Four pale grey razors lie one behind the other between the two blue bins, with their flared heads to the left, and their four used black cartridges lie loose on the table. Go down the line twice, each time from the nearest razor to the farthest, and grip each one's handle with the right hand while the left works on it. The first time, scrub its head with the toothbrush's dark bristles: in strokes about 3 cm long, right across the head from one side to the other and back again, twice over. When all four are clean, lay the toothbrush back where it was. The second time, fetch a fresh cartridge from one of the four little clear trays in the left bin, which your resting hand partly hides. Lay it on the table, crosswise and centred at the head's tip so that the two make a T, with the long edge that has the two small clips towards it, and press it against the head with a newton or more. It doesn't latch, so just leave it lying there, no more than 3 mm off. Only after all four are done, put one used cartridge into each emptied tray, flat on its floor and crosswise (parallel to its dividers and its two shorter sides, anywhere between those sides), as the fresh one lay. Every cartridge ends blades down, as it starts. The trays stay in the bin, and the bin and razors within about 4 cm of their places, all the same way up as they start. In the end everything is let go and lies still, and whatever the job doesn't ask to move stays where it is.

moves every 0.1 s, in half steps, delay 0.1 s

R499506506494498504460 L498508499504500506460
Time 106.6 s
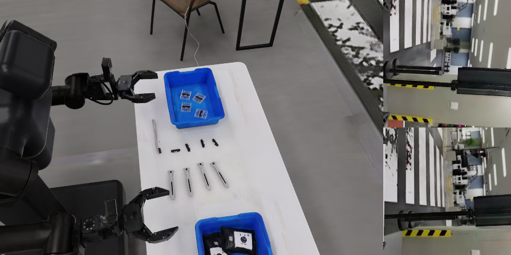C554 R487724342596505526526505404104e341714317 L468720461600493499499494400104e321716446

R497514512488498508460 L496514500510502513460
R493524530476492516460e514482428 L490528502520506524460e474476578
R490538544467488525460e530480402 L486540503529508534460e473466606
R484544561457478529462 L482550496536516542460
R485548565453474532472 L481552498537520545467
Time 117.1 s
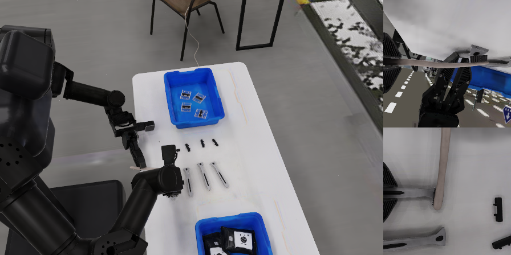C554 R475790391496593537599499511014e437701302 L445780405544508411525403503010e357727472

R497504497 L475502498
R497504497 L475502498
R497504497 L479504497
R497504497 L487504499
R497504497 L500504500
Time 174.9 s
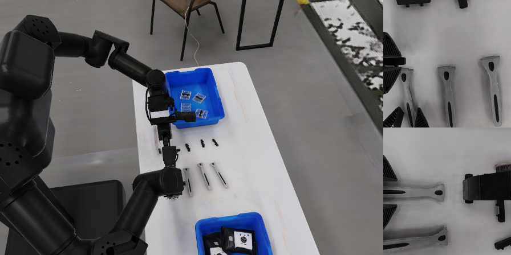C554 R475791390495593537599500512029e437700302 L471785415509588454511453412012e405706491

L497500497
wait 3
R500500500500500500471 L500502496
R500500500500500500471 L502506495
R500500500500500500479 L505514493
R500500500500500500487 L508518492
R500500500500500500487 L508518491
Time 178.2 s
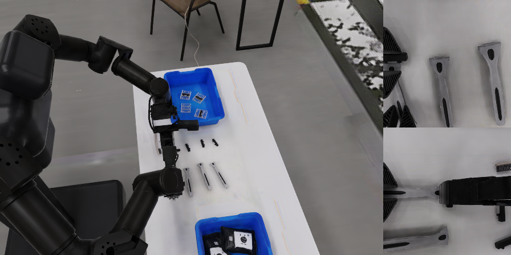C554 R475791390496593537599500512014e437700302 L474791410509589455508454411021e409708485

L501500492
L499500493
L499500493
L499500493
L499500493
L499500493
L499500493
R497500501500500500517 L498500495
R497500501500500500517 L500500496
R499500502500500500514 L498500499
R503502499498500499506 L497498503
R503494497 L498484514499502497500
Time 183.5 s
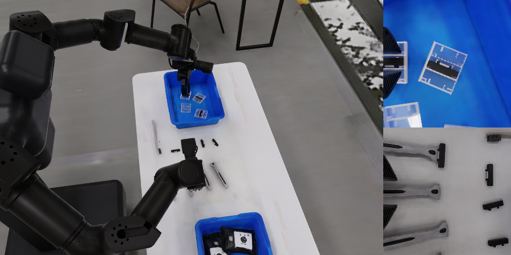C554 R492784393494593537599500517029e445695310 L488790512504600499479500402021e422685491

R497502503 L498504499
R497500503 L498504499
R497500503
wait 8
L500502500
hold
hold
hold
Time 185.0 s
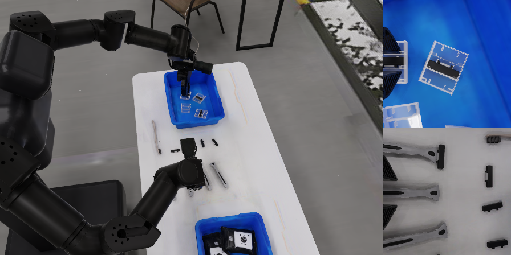C554 R491784393493593537598500517029e445696310 L487791512504600500479500402021e422685491

hold
R500508500500498500500 L500500500500498500479
R500516500 L500500500500498500479
R501528498500498500500 L500500500500500500486
R501536498 L497502501500500500490
R499530497 L498496499500500500490
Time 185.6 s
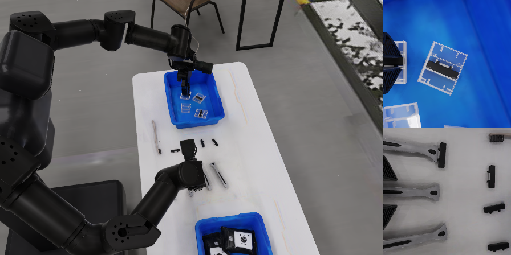C554 R491787394493593537598500519029e445696311 L488791512504600500480500402012e422685491

R499522497 L498490499500500500489
R501510498 L499474487494498499490
R501504498 L501458472487496494490
L505444443476494490490
L501438418464492487490
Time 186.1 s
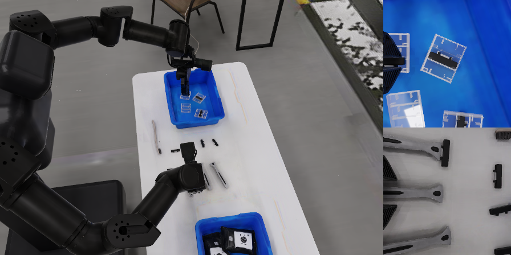C554 R491791394493593537598500519029e444698313 L487785508506600493482494402012e418683496

L500436395458490486490
L499434388455488487490
L499436382459490489490
L498436385462490492490
L495446382469490497490
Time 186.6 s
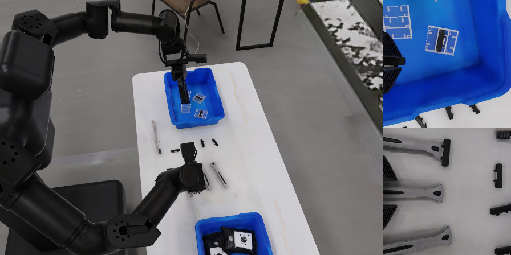C554 R491791393493593537598500519029e444698313 L488767476520587455490456411012e406685505

L495454382476490500490
L494476375482490505490
L497494372488490508490
L494524375495492511490
L493544381501492513490
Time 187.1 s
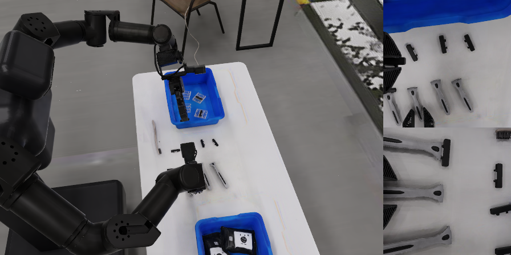C554 R491791393493593537598500519029e444698313 L488763446522582447502445417012e405693501

L492568389504494517490
L491584396508494517490
L494584414509494515490
L492576424507494514490
L496554455507496510490
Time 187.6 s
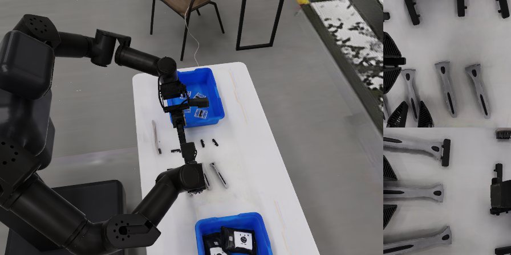C554 R491791393493593537598500519029e444698313 L487781421514587453515451414012e411703488

L496536470506498507490
L500516491
L500504496
hold
hold
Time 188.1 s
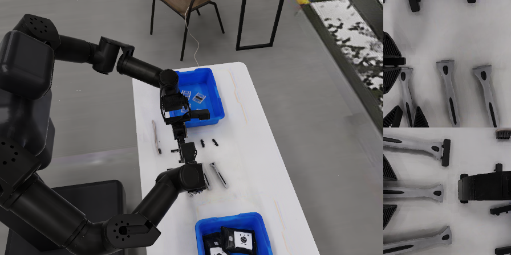C554 R491791393493593537598500519029e444698313 L486786417512588455517453413012e413706482

hold
R500500500500500500470 L502500501
R500500500500500500470 L503504499
R500500500500500500479 L506510496
R500500500500500500487 L508516492500502500490
R500500500500500500487 L510518493
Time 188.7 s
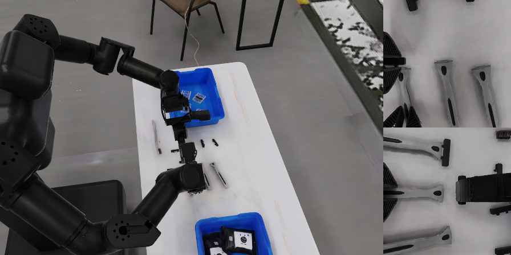C554 R491791393493593537598500519014e444698313 L487788417512588455517453413012e414706481

R500500500500500500487 L510516493500504500490
L506512496
L503508497
L500504500
hold
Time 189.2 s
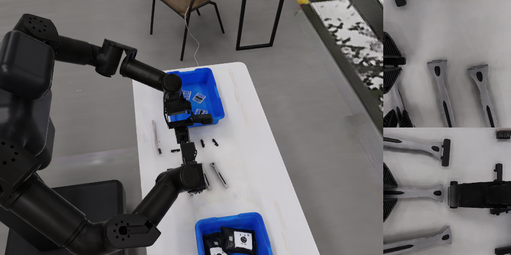C554 R491791393493593537598500519014e444698313 L489791415511588455516453413012e417705478

hold
hold
L500500500500500500514
L500500500500500500510
L500500500500500500508
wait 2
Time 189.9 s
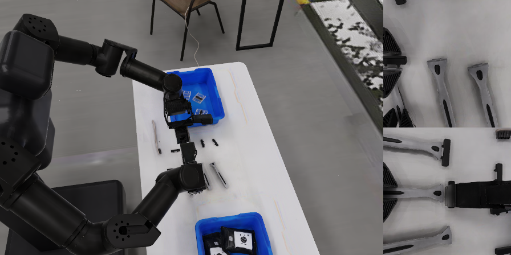C554 R491791393493593537598500519014e444698313 L489791415511588454516453413020e417705478

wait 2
L498500499501502498500
L499500497
L500500491
L501500487500502500500
L501500483
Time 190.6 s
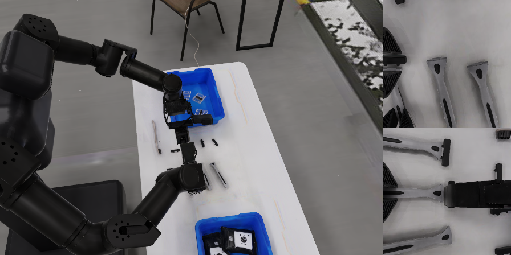C554 R491791393493593537598500519014e444698313 L489791414512588455514454413020e417705478

L500500485
L500500489
L502500490
L502500490
L500500491
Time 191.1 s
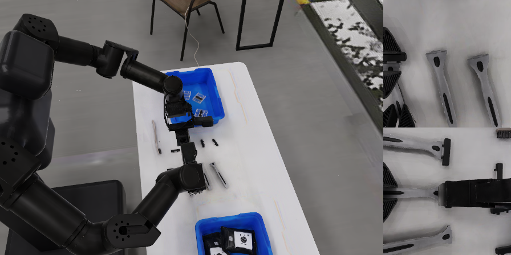C554 R492791393493593537598500519014e444698313 L489791413511589455514454412021e418705476

L499500493
L499500493
L499500493
L499500493
L499500493
L499500493
R498500499500498500517 L499500493
R498500499500498500517 L498500495
R498500499500500500514 L497500497
R502502496498502499506 L497498501
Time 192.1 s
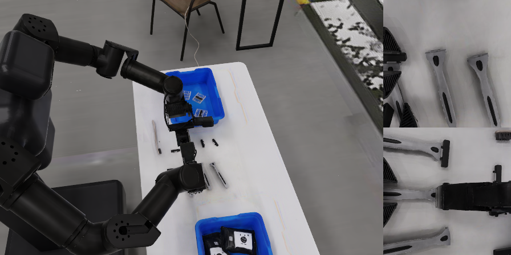C554 R491791394493593537598500520028e444698312 L489791412512589455514454412021e418705477

R503494497 L496486509
R503488497 L497476516498502499500
R504474495 L504452537501504492500
R505466493 L508434552504508486500
R509468495 L513418575506512481500
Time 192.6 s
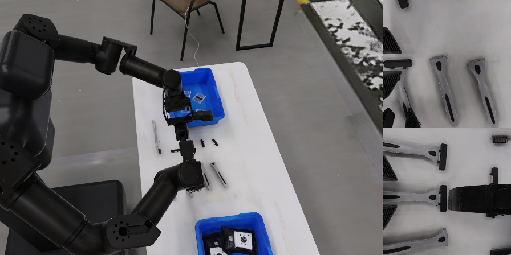C554 R490787394493593537598500520029e445697312 L489783420514589457509455411021e415702484

R508476497 L515412590510514476500
R507488494 L523410606514516473500
R504494495 L521416607515520476500
R505498493 L521434616516522479500
R505498493 L522448623520522480500
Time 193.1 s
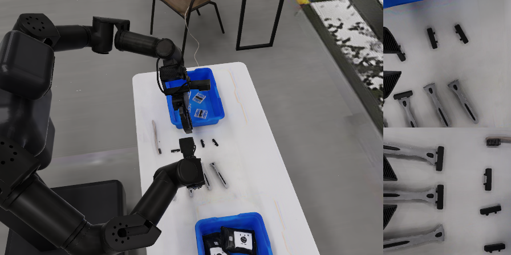C554 R490784394493593537598500520029e445695310 L493765448525590465486468406021e410692499

R505500493 L519480626522522485500
R504500495 L520504624521522487500
R504498495 L512536621522524494500
R506498496 L515550620522524499500
R506498496 L514562617523524503500
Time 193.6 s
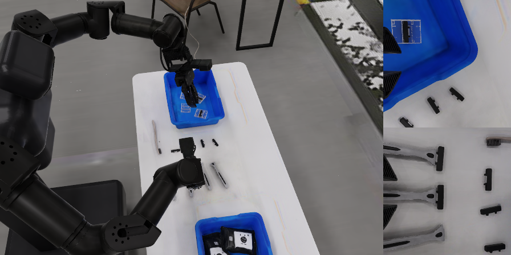C554 R490784394493593537598500520029e445695310 L498767477528593477466487407021e409683504

R504500495 L512566621524522506500
R505500493 L510560602520520509500
R506498496 L509552594516516509500
R506498496 L509534565511510505500
R504500495 L502522545509506504500
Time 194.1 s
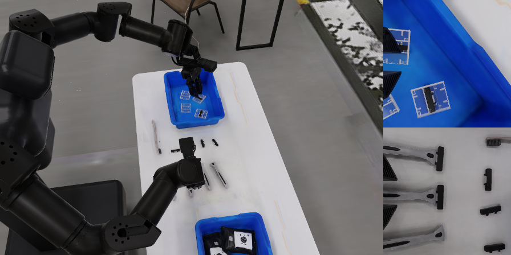C554 R490784394493593537598500520029e445695310 L501782505520597490449501414021e417682499

R505500493 L503508519
R506498496 L503502503
R506498496
R504500495 L502498496
R505500493 L502498496
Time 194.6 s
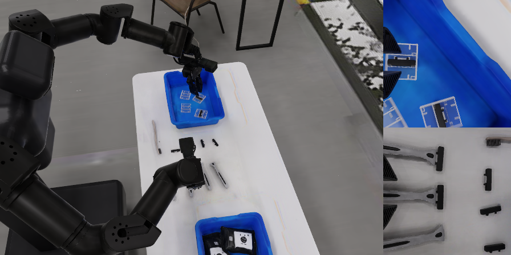C554 R491784394493593537598500520029e446695311 L502783508519598491447502415021e419683496

R506498496 L502498496
R506498496 L502498496
R504500495 L502498496
R505500493 L502498496
R506500496
R506498496
R505498493
R504498495
R504500495
R506500496
R506498496
R504498495
R504498495
R504498495
R506500496
R506500496
R506500496
R504498495
R504498495
R503498497
R503498497
R518498504500498500500 L504508500
R533500510500494500500 L510516498500504500500
R561500520500490500500 L509526500500506500500
R579502528498486499500 L504534502
R573500523499490497500 L498530505
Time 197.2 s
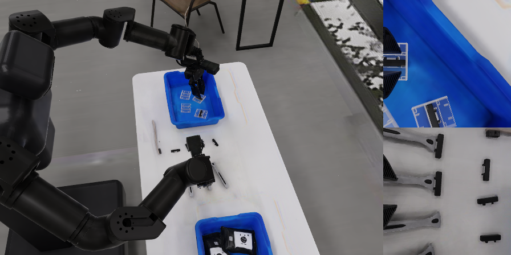C554 R501784398490592537596500527029e448694319 L504787507519598490445502417021e422684492

R552502516498494499500 L496522505
R525504502 L495514507
R510502502 L495512502
L496508500
L497506501
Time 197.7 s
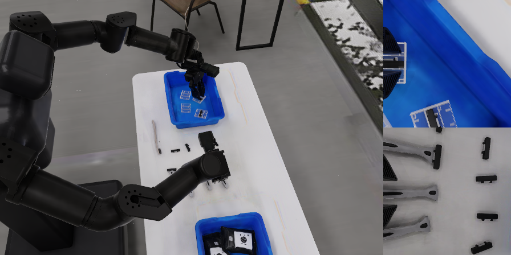C554 R508784400489593536596500529029e452693329 L504790507519598490445502416021e423686489

L497504501
L497504501
L497504503
L497504503
L496504500
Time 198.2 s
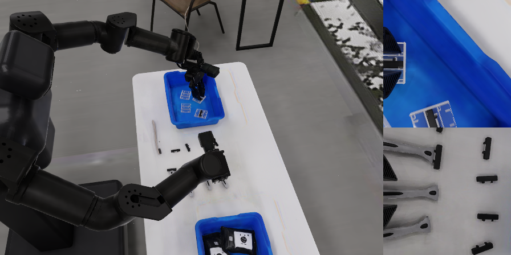C554 R508784400489593536596500529029e452693329 L504790507519598490445502416021e423686489

L496504500
L496504500
L497502503
L497502503
L496502505
L496502505
L497502503
L497502503
L497502503
L497502503
L496502505
L497502503
L497502501
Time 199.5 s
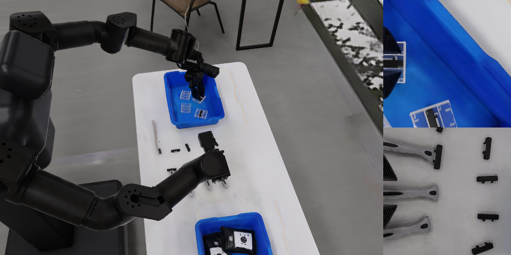C554 R508784400489593536596500529029e452693330 L504790507519598490445502416021e423687489

hold
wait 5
R501508498500498500500 L499500502500502500479
R501516498500496500500 L499500502500502500479
R502528496500496500500 L499500502500500500486
R501536498500496500500 L499500502500500500490
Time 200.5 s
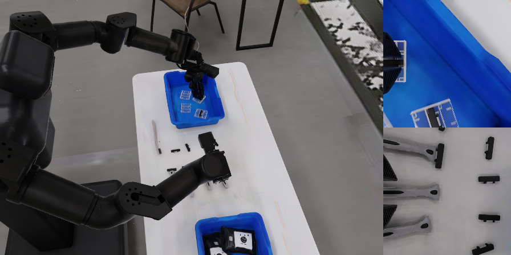C554 R508786400489593536595499532029e451693332 L504790507519598490444502417011e423686490

R499530497 L499494502500500500490
R501520498 L500488500500500500490
R501510498 L501468483501512498490
R500506500 L504452465502526496490
L504436432501550494490
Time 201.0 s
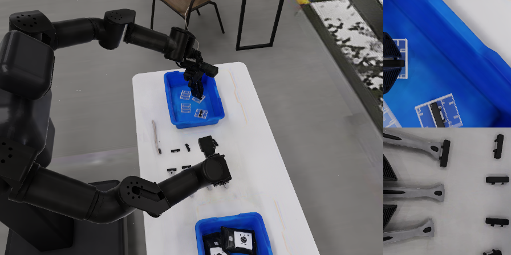C554 R508790399488593535595500533029e451694335 L503787506518598490440503420011e420684493

L500428404500566491490
L498422385499578487490
L495422378501584483490
L494428375502586481490
L493436377502586481490
